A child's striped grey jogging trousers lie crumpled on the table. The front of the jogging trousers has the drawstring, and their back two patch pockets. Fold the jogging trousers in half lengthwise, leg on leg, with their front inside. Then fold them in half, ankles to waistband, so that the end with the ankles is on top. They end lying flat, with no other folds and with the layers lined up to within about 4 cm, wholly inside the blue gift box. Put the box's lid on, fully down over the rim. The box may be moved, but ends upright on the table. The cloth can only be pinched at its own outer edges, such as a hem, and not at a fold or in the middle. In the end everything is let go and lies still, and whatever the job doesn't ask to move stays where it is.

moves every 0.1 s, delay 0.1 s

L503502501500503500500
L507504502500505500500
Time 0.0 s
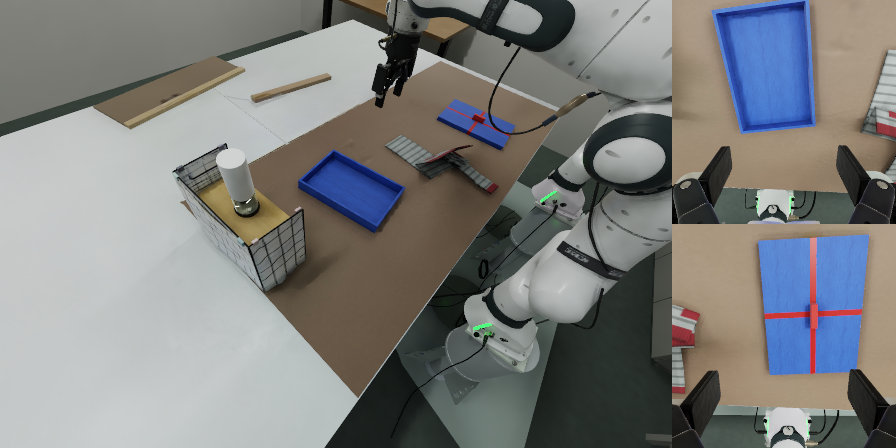C554 R681589539504600496563501578088e770544470 L549595420502600497564501577087e629549338

L516511505500512500493
L524516508501518500493
L531520510502523501488
L536521509502526501494
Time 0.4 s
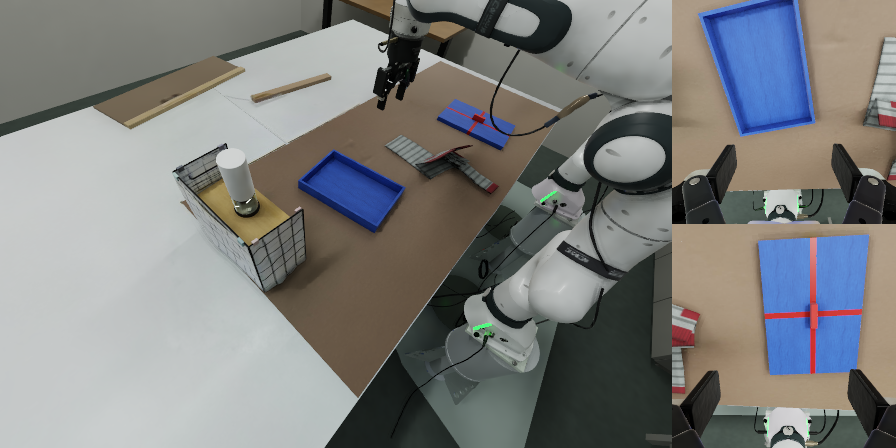C554 R681589539504600496563501578088e770544470 L552598422503600496572501569080e630549338

L538521507502527501489
L539521506502528501494
L539522505503528502489
L538522505503528502494
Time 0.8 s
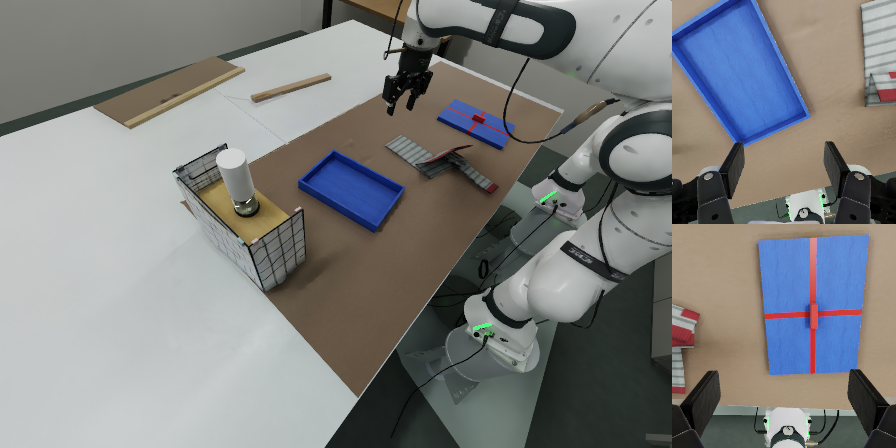C554 R681589539504600496563501578088e770544470 L564605427502600496590500544069e636547336

L538523505503527503489
L538522505503527503494
L537522505504527505489
L536521504504526506494
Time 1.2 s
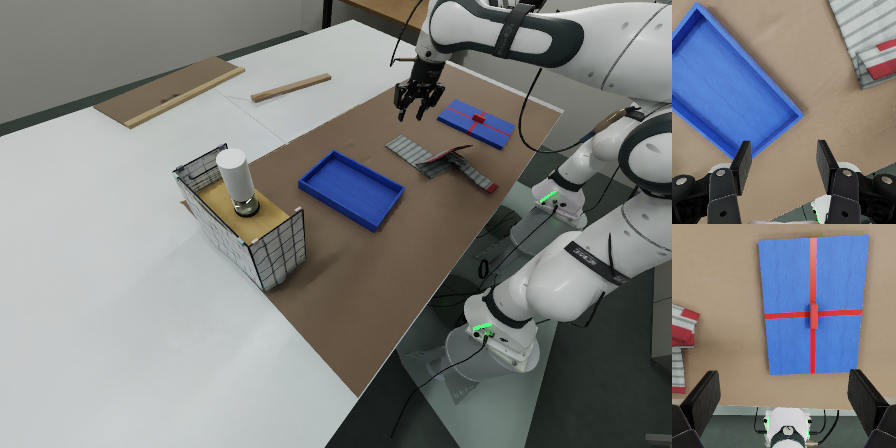C554 R681589539504600496563501578088e770544470 L574612431499600498598501518058e641545332

L536521503505526507491
L535520502505525509500
L533520502505525510500
L532520501505524512500
